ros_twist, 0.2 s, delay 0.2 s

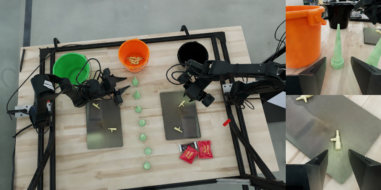R 27 -240 51, -30 39 -87, 79 61 0, 32. L 136 49 54, 29 -92 -27, -95 -30 0, 39. Camera -194 -6 1035, 25 -2 -97, -11 -99 -1

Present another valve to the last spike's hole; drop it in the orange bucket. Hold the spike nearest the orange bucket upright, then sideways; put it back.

right_twist: {linear: {x: -0.010, y: 0.013, z: -0.032}, angular: {x: 0.00, y: 0.00, z: 0.00}}
right_gripper: {position: 0.030}
left_twist: {linear: {x: 0.013, y: -0.039, z: -0.012}, angular: {x: -0.02, y: 0.00, z: 0.00}}
left_gripper: {position: 0.040}
